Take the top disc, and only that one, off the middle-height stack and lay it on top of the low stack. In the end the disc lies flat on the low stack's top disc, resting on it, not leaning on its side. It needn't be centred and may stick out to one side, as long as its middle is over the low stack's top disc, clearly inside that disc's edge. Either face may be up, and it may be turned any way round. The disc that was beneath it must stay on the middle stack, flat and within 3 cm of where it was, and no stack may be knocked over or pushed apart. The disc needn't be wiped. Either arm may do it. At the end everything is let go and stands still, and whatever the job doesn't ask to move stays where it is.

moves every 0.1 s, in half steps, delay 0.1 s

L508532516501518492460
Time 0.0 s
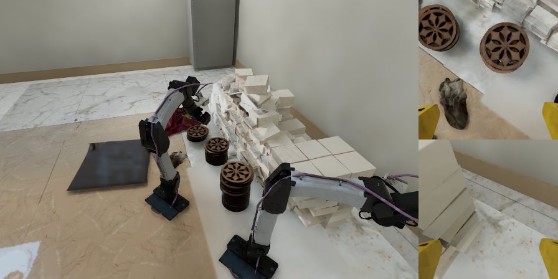C536 R638652375554554564576502435094 L485651502528589536579500439094

L518566532499536483460
L527590545500552474468
L541586554506564467488
L554578560511570460494
L559576560513572459500
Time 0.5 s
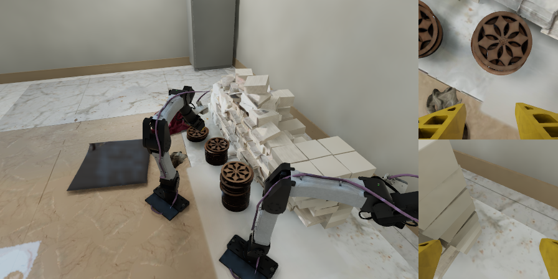C536 R638652375554554564576502435094 L485668508540588524567490426045

L558576559512574457500
L555576556513574456500
L545558543514562460500
L535540528514550466500
L526508510511532473500
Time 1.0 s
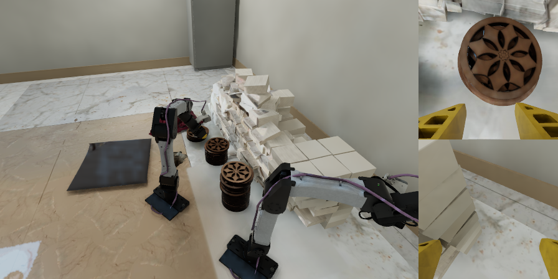C536 R638652375554554564576502435094 L492687519561579504532480407044

L520492502509520480500
L514484499505512483500
L512486498501508486500
L509488498500504487500
L509488498500504490500
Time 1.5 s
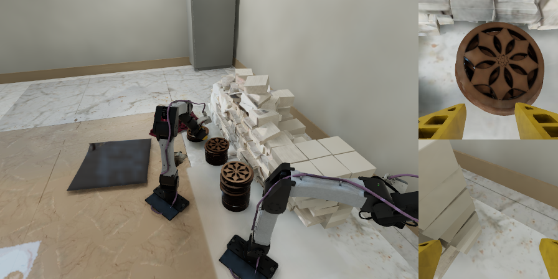C536 R638652375554554564576502435094 L494688520566575501521483404044

L506490498498502491500
L504494499498502494500
L503496500
hold
hold
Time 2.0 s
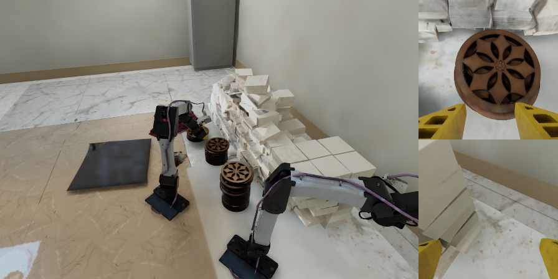C536 R638652375554554564576502435094 L495687520569572500519482403044

hold
hold
hold
hold
L535504524
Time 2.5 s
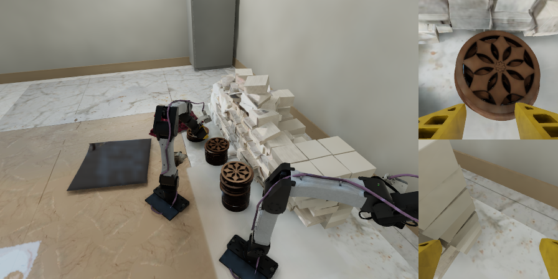C536 R638652375554554564576502435094 L495687520570572500519482403044

L569508547
L587536563
L589564565
L551572547503494503500
L522566534505492503500
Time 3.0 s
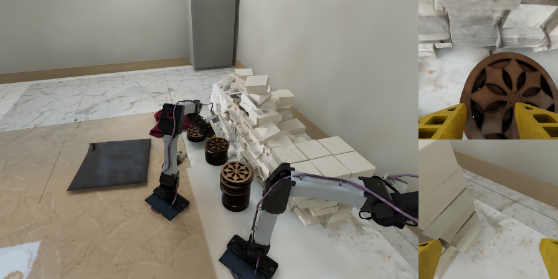C536 R638652375554554564576502435094 L508693526570571495515479403044

L504538520508492504500
L501526507507494505500
L501518492504494505500
L504516476502496506500
L504512461502496506500
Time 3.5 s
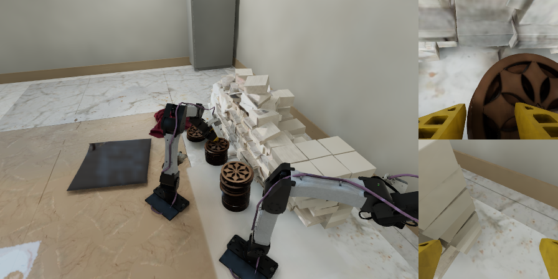C536 R638652375554554564576502435094 L509699528571570497517479404044

L508498452507496505500
L508498447507498505500
L507500448505496506500
L505500465507496505500
L504500476507494505500
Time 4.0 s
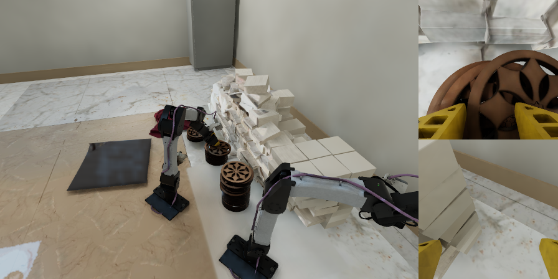C536 R638652375554554564576502435094 L511699518571571496517478404044

L500478490507494505500
L499456498507496505500
L493446488527500511500
L488440476548506518500
L482450458563510524500
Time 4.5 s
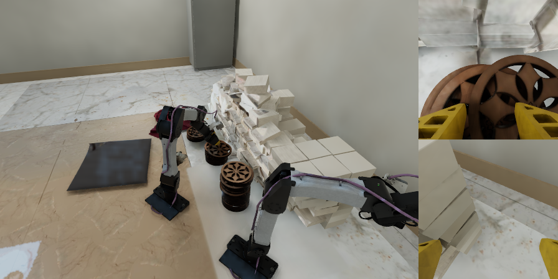C536 R638652375554554564576502435094 L512694516569572500517483403044

L475466453571512527500
L470488460574510530500
L468496467576508531500
L469496474580508528500
L470492478582508528500
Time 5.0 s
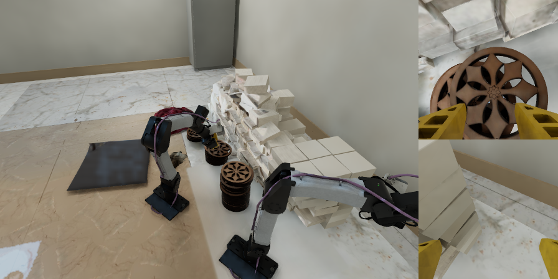C536 R638652375554554564576502435094 L508688502561577521505523403044

L469494481584506527500
L472494481584506524500
L469502484584504524500
L470504488584502522500
L476514499584500522500
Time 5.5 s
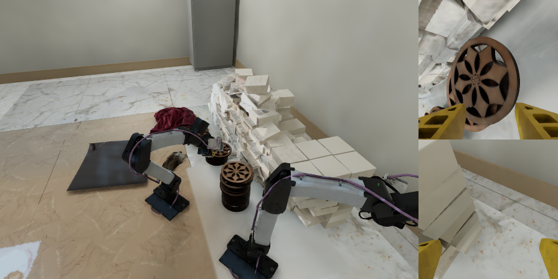C536 R638652375554554564576502435094 L504690490555570546486562423044

L479520506585500519500
L485512523574496515500
L488500533562492506500
L495476538547488498500
L498466532534488491500
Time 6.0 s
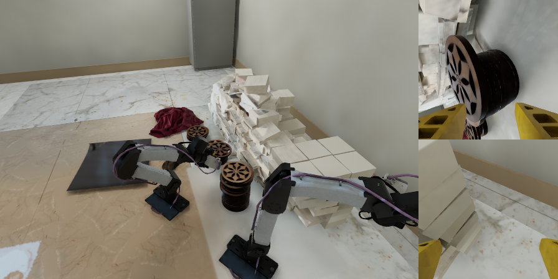C536 R638652375554554564576502435094 L501699487550558564468581451044

L499466524524490488500
L500474518517490489500
L497480515514492491500
L496484514512492493500
L496488511509492492500
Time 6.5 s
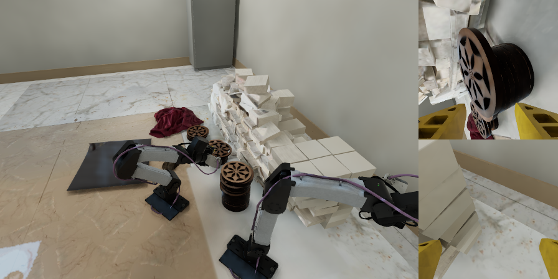C536 R638652375554554564576502435094 L501697489550551570470586458044

L499488508508494494500
L501492504505496496500
L501494502
hold
hold
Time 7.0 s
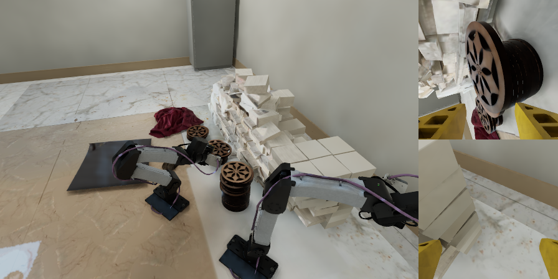C536 R638652375554554564576502435094 L501695490549547574473588461044

hold
hold
L507522502
L514540504
L526542523
L537532539
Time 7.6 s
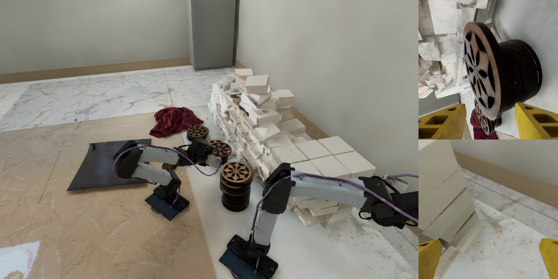C536 R638652375554554564576502435094 L502698491549548573473588461044

L535506536502502493478
L526486525506504488478
L518466509505506491479
L510466500499506498491
L510446502500506500490
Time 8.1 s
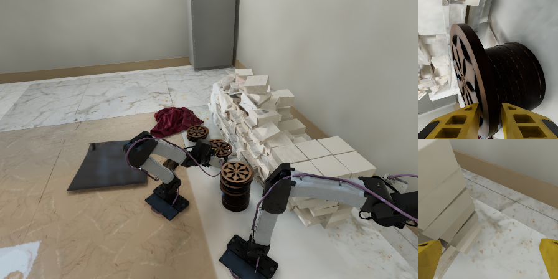C536 R638652375554554564576502435094 L505702496548547574475588460018

L513430507498506501493
L516426513500506503485
L514438514497504505488
L506446508495504509490
L501446502493506511491
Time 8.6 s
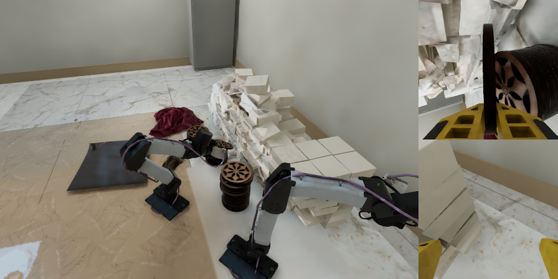C536 R638652375554554564576502435094 L508687498549543575478590462009

L500458500496504508492
L500468500498504504492
L499484498
L500488500
L504480502
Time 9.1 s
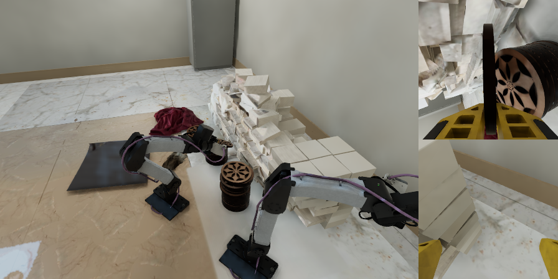C536 R638652375554554564576502435094 L507684498547548574474588460009

L505476503
L505476503
L505480503
L503490500
hold
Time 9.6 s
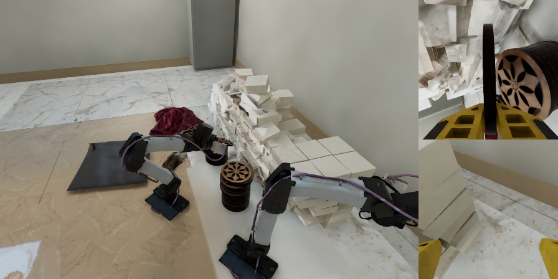C536 R638652375554554564576502435094 L508681498549547573474588461009

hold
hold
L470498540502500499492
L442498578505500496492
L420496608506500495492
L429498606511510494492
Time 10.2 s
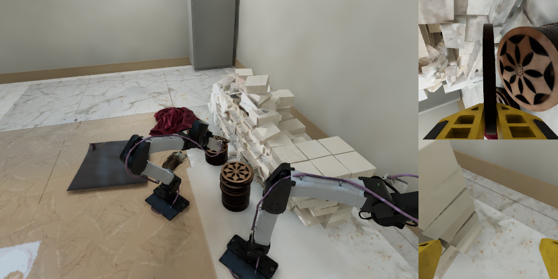C536 R638652375554554564576502435094 L499681507544547576476588459009

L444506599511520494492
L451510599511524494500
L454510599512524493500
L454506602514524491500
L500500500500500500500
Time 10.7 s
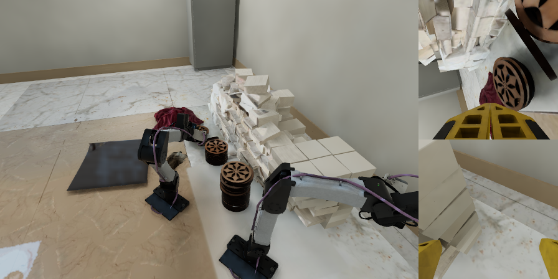C536 R638652375554554564576502435094 L480684531543544578480590460000

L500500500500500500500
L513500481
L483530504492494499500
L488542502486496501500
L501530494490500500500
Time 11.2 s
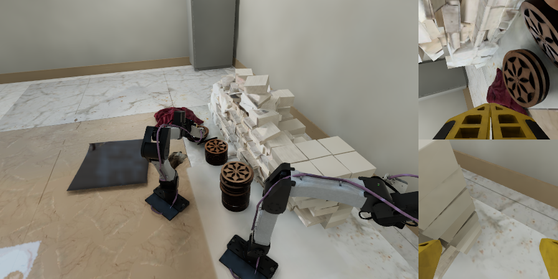C536 R638652375554554564576502435094 L478681534544540580480591465000

L501528494490500500500
L501528494490500500500
L501528494490500500500
L501524494492500499500
L499520493494500499500
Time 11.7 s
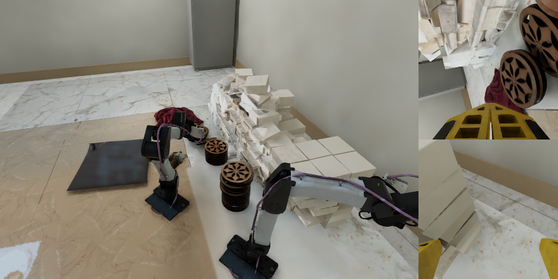C536 R638652375554554564576502435094 L478682534544542580480591463000

L499516493
L501514494
L500506497
hold
hold
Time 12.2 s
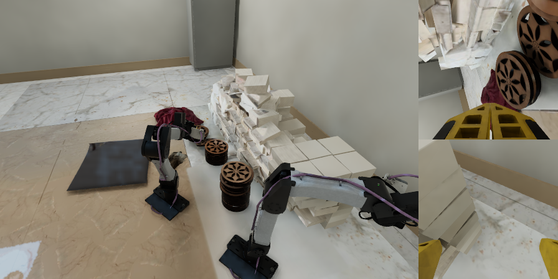C536 R638652375554554564576502435094 L478684533544543579480590461000

L500504497487490477532
L502508496475480456532
L501514494455464423522
L499516493445452400500
L501516494435444382500
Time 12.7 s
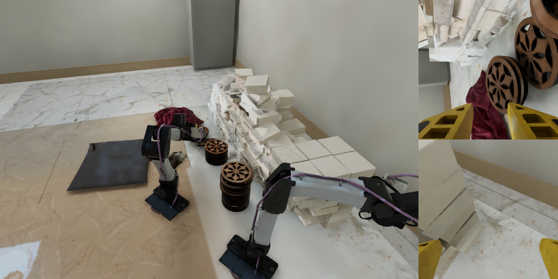C536 R638652375554554564576502435094 L478687532544545577504585448031

L503514495434440371500
L505514496433436366500
L506514495433436364500
L507512497435434362500
L507510499436434361500
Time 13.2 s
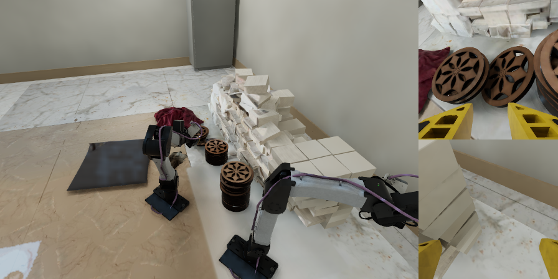C536 R638652375554554564576502435094 L479696528548546575574525437032

L508510501436434361500
L510510502439434361500
L514508504439434361500
L513506507442432362500
L513502513444432365500
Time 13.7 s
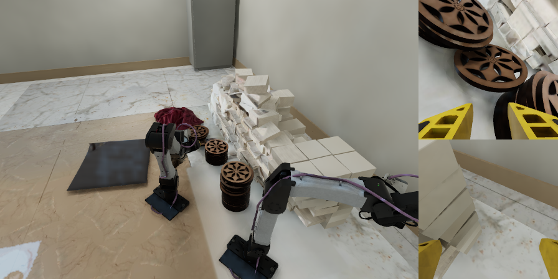C536 R638652375554554564576502435094 L480707524550543575576437485032

L509500518447430368500
L508496522454434380500
L507492525462440389500
L506488529475450412500
L505488532483458429500
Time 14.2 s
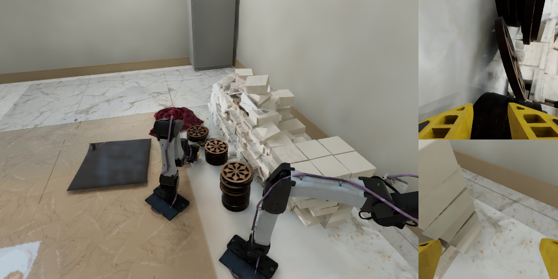C536 R638652375554554564576502435094 L483717523550540577512409540032

L504484530496472454500
L503492523500482472500
L501494517501490486500
L503496513502494493500
L502498509
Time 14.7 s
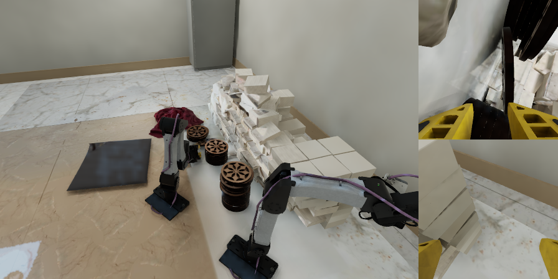C536 R638652375554554564576502435094 L483716526548532582484412544032

L502498509
L502498509
L502498509
L502498509
L499498506
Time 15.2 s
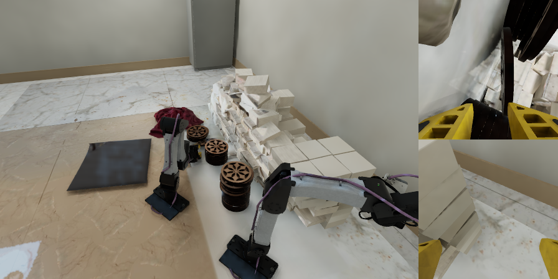C536 R638652375554554564576502435094 L483716527548531582483412544032

L498498504
L497498503
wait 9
L503486500498502507500
L504474499494504512500
L510470510494504512500
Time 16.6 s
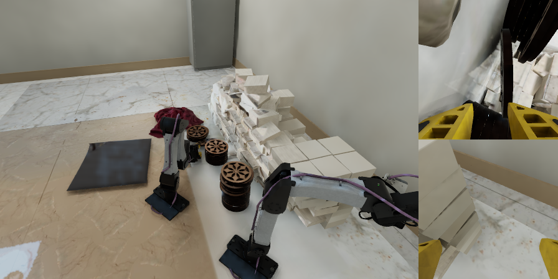C536 R638652375554554564576502435094 L483715527547532582483412544032

L518482516495502509500
L513514507489502509500
L503526497487500506500
L495522494491498505500
L497512497
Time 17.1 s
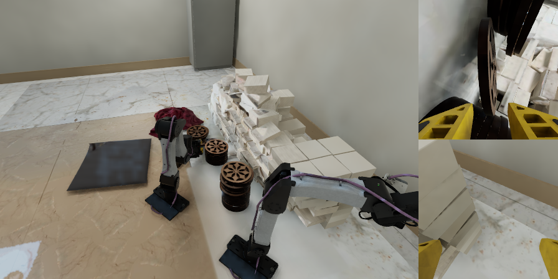C536 R638652375554554564576502435094 L486711530547534581487411545032

L499506498
L497506500
L499504498
hold
hold
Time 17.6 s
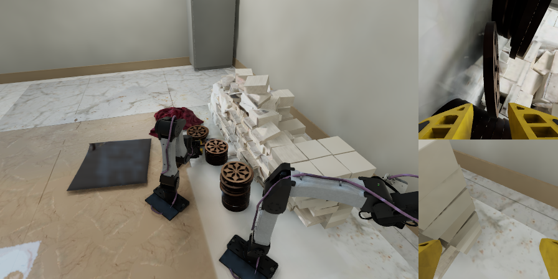C536 R638652375554554564576502435094 L486712530546536581488412546032

hold
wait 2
L506504511
L512508521
L518510535
L520504540
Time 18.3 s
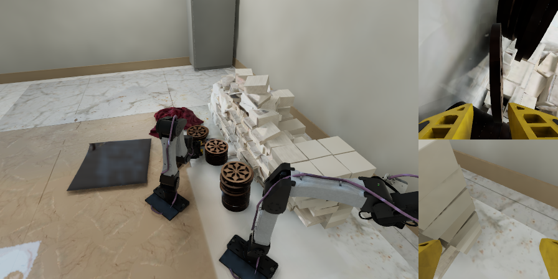C536 R638652375554554564576502435094 L487714531546538581489413547032

L517496537505500496494
L514496530505500496494
L509494521503500497490
L507494515503500497494
L504490512503500497490
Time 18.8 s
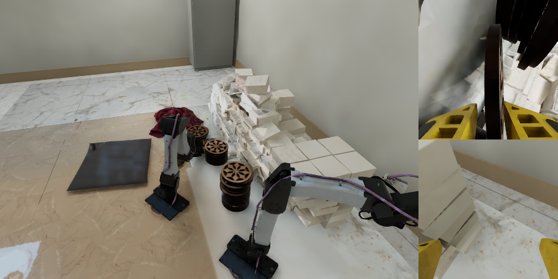C536 R638652375554554564576502435094 L489715536546537581489412547022

L503490510503500497493
L502488509502500499493
L502488509
L501486507500500497494
L499488506500500497495
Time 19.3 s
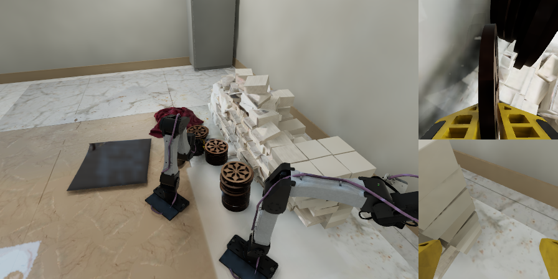C536 R638652375554554564576502435094 L490714538546536581489412546011

L500492503499500498490
L500496500497500500491
L500496500497500500492
L500496500
L500496500
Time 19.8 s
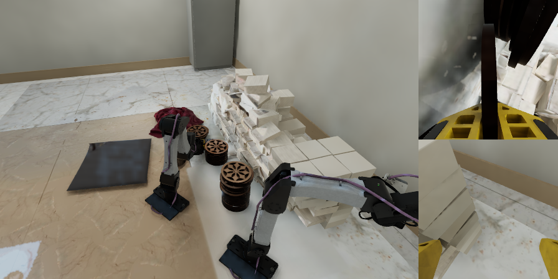C536 R638652375554554564576502435094 L490713538546536581489411545009

hold
hold
hold
hold
hold
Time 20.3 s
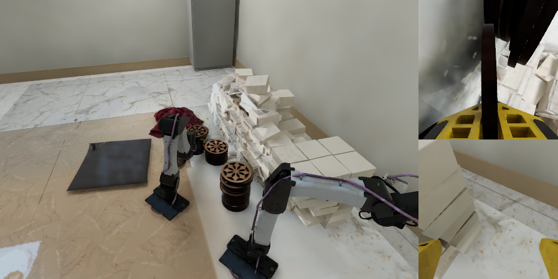C536 R638652375554554564576502435094 L490713538546536581489412546009

hold
L492496496
L485494491497500500492
L473492483497500503492
L463490476495502504492
L455488470495502507492
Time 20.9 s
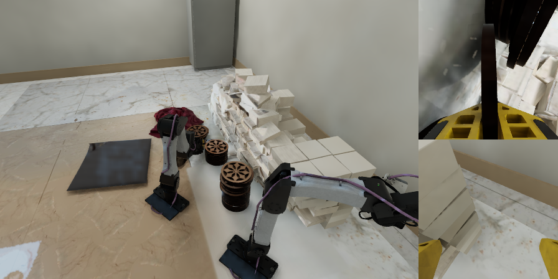C536 R638652375554554564576502435094 L487712537545539581489413548009

L454486468495504507492
L453484464495506509492
L450486461495508509492
L449488453493510511492
L451490449492510509492
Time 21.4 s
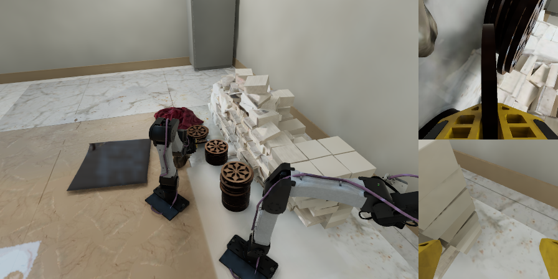C536 R638652375554554564576502435094 L476707532542543580490415551009

L454490447492512509492
L457490447492512509492
L467484452500516510492
L477478459506522511492
L489468470510524512492
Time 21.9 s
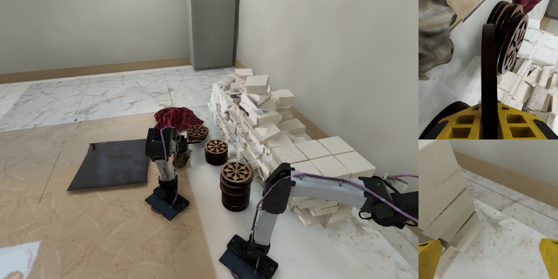C536 R638652375554554564576502435094 L465701525540547579495415553009

L495458481516526513492
L502442493519526513492
L503426507524526514492
L506438511522520511492
L506460508518516506492
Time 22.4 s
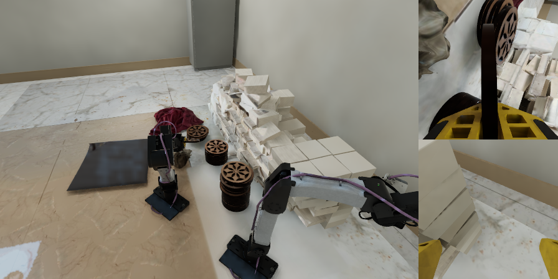C536 R638652375554554564576502435094 L463694522545546577505413549009

L505480503511512504492
L504484505510508502492
L502482509511506504492
L502478509513506503492
L500480510513506503492
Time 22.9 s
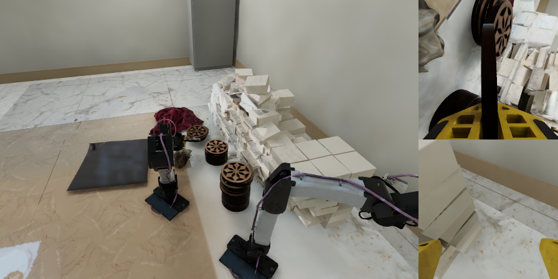C536 R638652375554554564576502435094 L463693521547545576509412547009

L500480510511504501492
L499482511508502501492
L499486508506500501492
L499494506
hold
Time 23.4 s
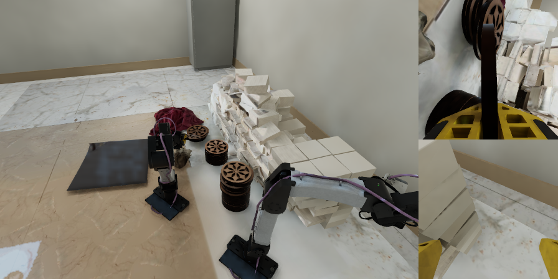C536 R638652375554554564576502435094 L464690522548542577510410543009

hold
L499504498
L499504498
L499504498
L499504498
L499504498
L499504498
L499504498
L499504498
L497504513500506500492
L496502527501510502492
L496498555504522502492
